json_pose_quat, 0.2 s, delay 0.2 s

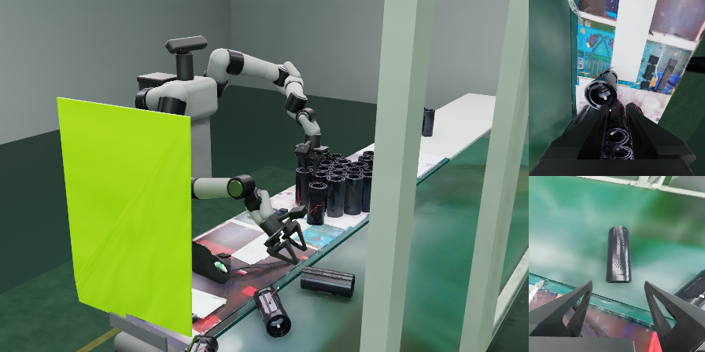R 609 -252 92, 70 18 -69, 25 -97 0, 82. L 422 130 185, 1 -11 -99, -99 -17 1, 31. Camera 1313 -1445 828, -53 77 -34, 82 57 0
{"right": {"position": [0.609, -0.252, 0.092], "rotation": [0.048, -0.912, -0.114, -0.391], "gripper": 0.082}, "left": {"position": [0.422, 0.130, 0.185], "rotation": [0.037, 0.764, -0.644, 0.038], "gripper": 0.031}}

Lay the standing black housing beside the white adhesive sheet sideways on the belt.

{"right": {"position": [0.609, -0.251, 0.092], "gripper": 0.083}, "left": {"position": [0.425, 0.128, 0.177], "rotation": [0.018, 0.783, -0.622, 0.020], "gripper": 0.032}}
